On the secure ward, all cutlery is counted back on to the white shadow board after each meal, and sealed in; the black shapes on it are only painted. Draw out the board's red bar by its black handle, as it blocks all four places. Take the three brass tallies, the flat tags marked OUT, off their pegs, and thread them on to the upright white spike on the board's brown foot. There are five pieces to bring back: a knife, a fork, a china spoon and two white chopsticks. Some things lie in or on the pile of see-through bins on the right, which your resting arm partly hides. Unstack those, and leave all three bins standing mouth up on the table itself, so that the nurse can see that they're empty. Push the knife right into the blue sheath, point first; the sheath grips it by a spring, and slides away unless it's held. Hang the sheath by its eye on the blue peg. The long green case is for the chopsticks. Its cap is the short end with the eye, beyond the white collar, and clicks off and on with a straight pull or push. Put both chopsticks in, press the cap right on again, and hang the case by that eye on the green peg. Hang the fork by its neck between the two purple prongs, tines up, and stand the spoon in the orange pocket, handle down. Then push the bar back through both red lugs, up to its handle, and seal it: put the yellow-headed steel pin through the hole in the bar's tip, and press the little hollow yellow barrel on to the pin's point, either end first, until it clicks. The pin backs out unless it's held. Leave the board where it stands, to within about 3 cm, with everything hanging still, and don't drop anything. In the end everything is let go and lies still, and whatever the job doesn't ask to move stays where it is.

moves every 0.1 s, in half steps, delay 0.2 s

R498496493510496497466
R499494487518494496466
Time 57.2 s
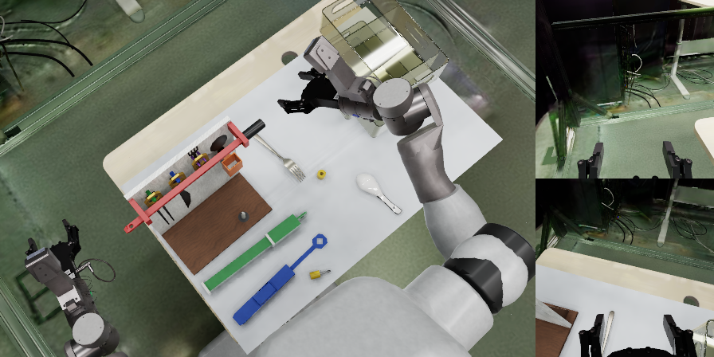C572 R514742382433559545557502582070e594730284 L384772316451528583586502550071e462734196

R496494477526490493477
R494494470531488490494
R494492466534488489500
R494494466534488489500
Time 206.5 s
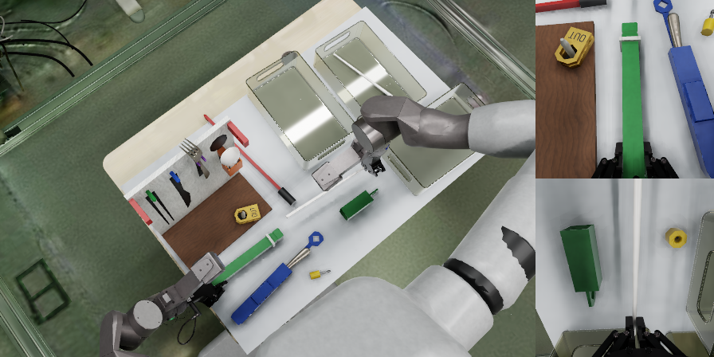C572 R560790353510599504447502585004e616679327 L474798292553577536558499419023e442725188

R491522490
R493518495500498500498
R495516496e495520496
R495514496500496500498e498520495
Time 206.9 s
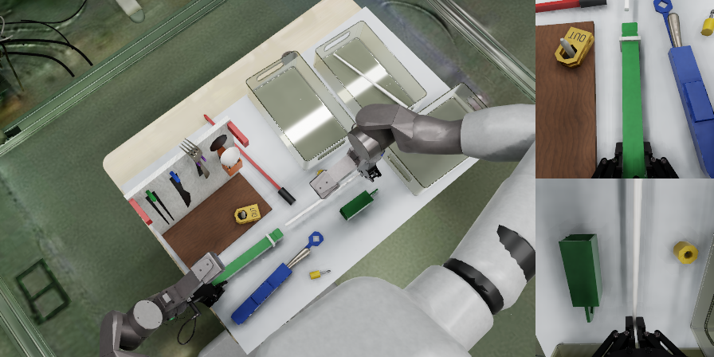C572 R558794352510599504445502584004e615682327 L474798292553577536558499419023e442725188

R496514494
R495514496
R494510500
R496506500
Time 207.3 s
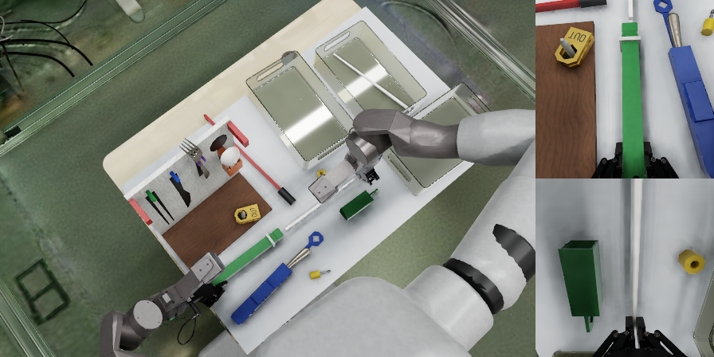C572 R557797351510599504444502583004e614685326 L474798292553577536558499419023e442725188

hold
hold
hold
hold
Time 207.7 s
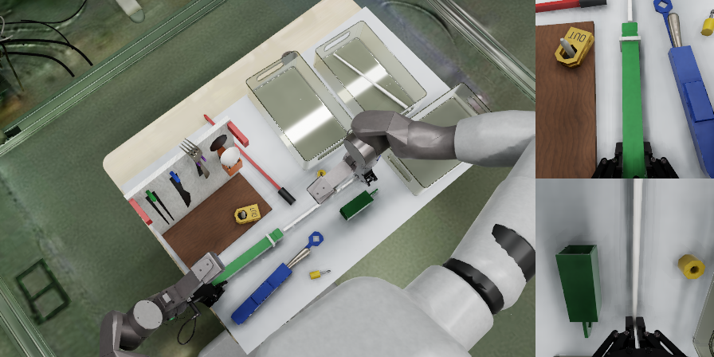C572 R557797351509599504444502583004e613686326 L474798292553577536558499419023e442725188

hold
R493500495
R485500488
R477500483
R469498480
R457498473
R447498465
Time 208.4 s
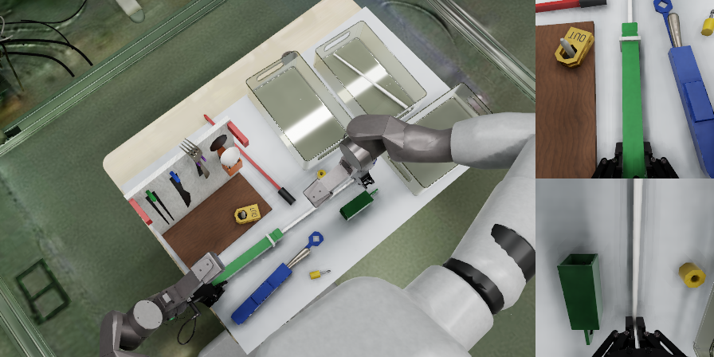C572 R554798348510599505444502583004e612688327 L474798292553577536558499419023e442725188

R437498457
R433496456
R452496469
R452498469
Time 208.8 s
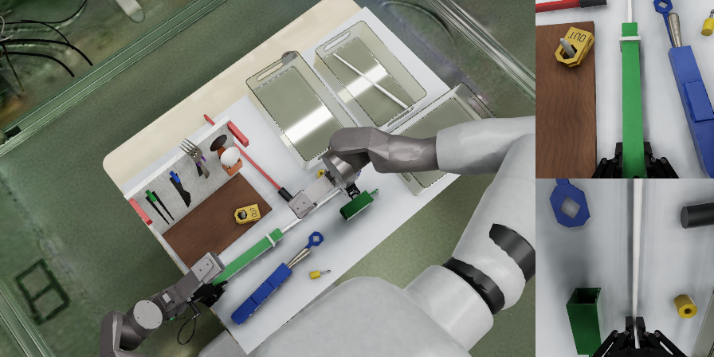C572 R544798341511599505445502583004e607694328 L474798292553577536558499419023e442725188

R447498465
R452498467
R452496469
R447496465
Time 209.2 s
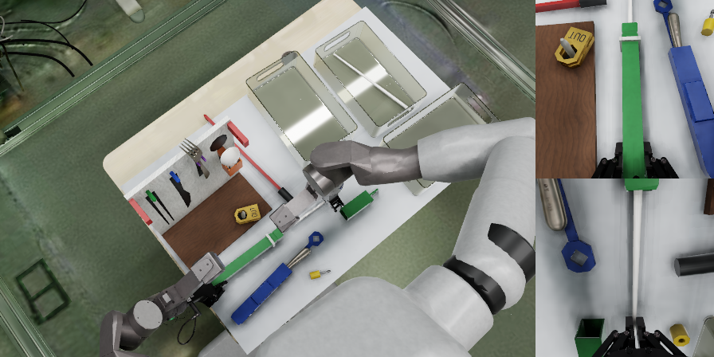C572 R535798335510599504444502583004e601699328 L474798292553577536558499419023e442725188

R454498470
R455498472
R453498472
R454498470
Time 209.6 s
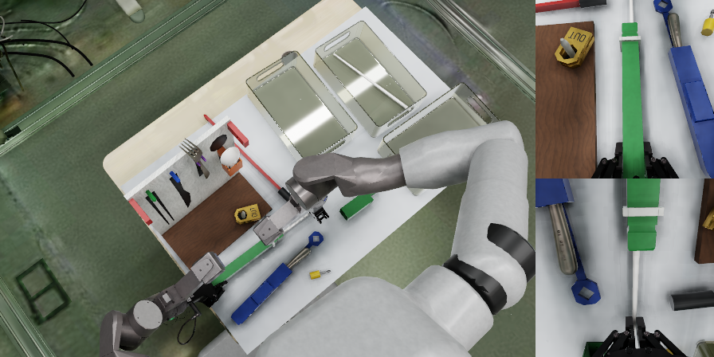C572 R527798329510599505444502583004e594703329 L474798292553577536558499419023e442725188

R463498478
R470500482
R470498482
R475498486e471500510
